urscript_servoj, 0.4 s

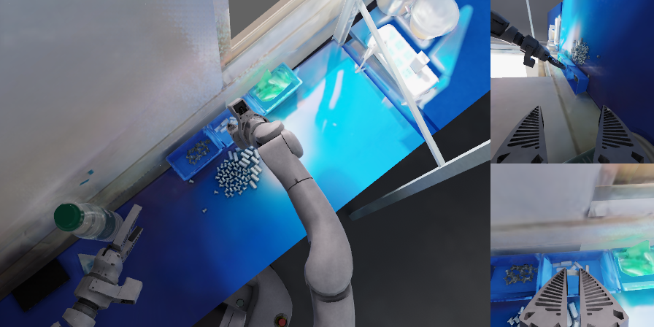R joints 36 -7 -100 -55 79 -48 16, 645 131 64, 26 43 -87, 86 -51 0, 24. L joints 150 78 -2 -165 43 71 35, 281 255 150, 93 0 -37, -37 2 -93, 119. Camera 271 -54 1393, 20 8 -98, 38 -93 0
servoj([0.6303, -0.1191, -1.7475, -0.9659, 1.3773, -0.8364, 0.2734]) # right
rq_move(205) # right
servoj([2.6104, 1.3597, -0.0352, -2.8878, 0.7534, 1.2469, 0.6028]) # left
rq_move(2) # left

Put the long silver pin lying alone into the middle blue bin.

servoj([0.5637, -0.0820, -1.7088, -0.9025, 1.2920, -0.8233, 0.3003]) # right
rq_move(218) # right
